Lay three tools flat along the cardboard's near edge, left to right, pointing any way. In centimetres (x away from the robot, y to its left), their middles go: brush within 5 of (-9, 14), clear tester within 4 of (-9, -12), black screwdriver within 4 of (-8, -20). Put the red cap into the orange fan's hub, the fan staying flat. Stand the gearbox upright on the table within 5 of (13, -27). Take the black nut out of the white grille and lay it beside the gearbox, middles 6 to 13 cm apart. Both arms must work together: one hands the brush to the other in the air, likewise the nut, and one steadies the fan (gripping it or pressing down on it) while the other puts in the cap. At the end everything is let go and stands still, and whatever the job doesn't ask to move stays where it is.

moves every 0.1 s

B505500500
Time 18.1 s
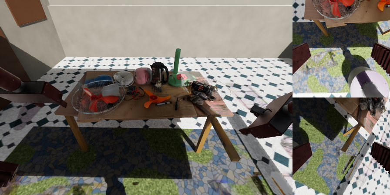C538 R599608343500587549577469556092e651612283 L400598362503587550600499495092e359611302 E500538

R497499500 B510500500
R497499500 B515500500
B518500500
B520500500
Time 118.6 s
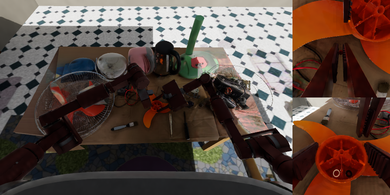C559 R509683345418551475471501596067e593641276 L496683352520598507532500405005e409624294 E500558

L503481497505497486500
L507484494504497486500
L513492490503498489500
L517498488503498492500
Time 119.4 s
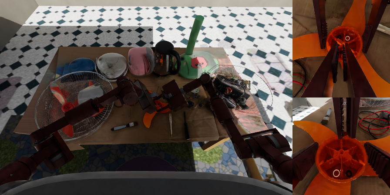C559 R509683345418551475471501596067e593641276 L508677345545587518539499408005e401634283 E500558

L510501493501499497500
L503501497
hold
hold
L500504498
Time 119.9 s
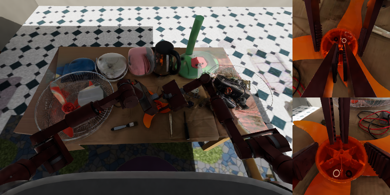C559 R509683345418551475471501596067e593641276 L510678344546587519539499408005e400635281 E500558

L500508497
L500509498
L500508499
L500508500
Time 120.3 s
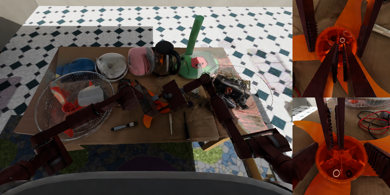C559 R509683345418551475471501596067e593641276 L510681343547586519539499408005e400636280 E500558

L500508500
L499505500500500501506
L499501500500501501506
L500500500
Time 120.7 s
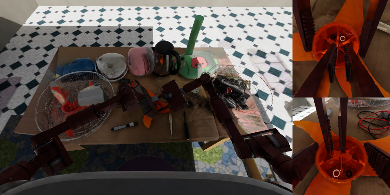C559 R509683345418551475471501596067e593641276 L510683343546587519539500408010e400636280 E500558

hold
hold
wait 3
L495487498
L490474497
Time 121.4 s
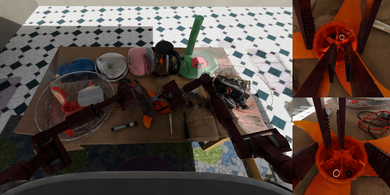C559 R509683344418551475471501596067e593641276 L509680342546587519538500408010e398636280 E500558

R500500500501499500519 L470468492500499500509
R500500500501499500519 L452468488501499500509
R500500500500500500508 L444469486500500500510
L443469485500500500508
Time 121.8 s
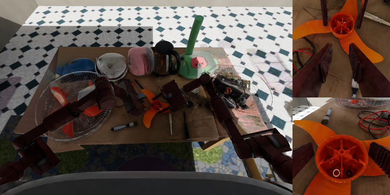C559 R509683344418551475471500596085e593641276 L492667338546587519539500408024e386636278 E500558

L456475489500500500506
L467482492
R505489501 L483491496
R509479502 L495498499
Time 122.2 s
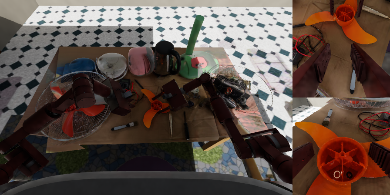C559 R509682344418551474470500595085e593641276 L478659335546587520539500408029e376635276 E500558

R522470501
R534465500
R540464500
R540464500
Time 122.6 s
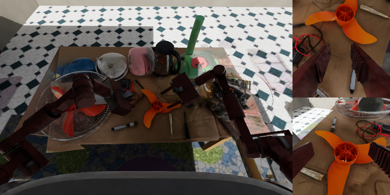C559 R523666344418550474470500595085e601640276 L478659335546587520539500408029e376635275 E500558

R532473500
R523481500 Le504504496
R511490500 Le504504496
R503497500
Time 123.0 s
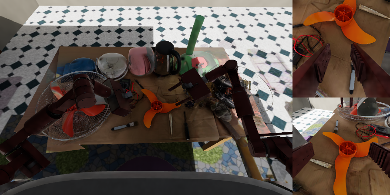C559 R531659344417550474470500596085e606639276 L479659334546587519538500408029e377635275 E500558

hold
hold
hold
hold
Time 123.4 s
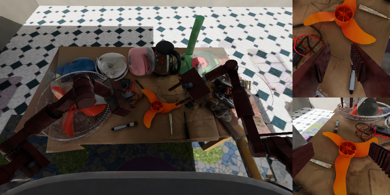C559 R531659344417550475470500596085e606639276 L479659334546587519538500408029e377635275 E500558

hold
hold
hold
hold
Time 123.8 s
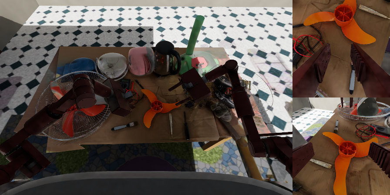C559 R531659344417550474470500596085e606639276 L479659334546587519538500408029e377636275 E500558

hold
hold
hold
hold
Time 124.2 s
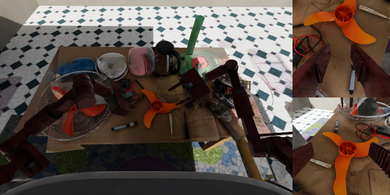C559 R531659344417550474470500596085e606639276 L479659334546587519538500408029e377636275 E500558

done
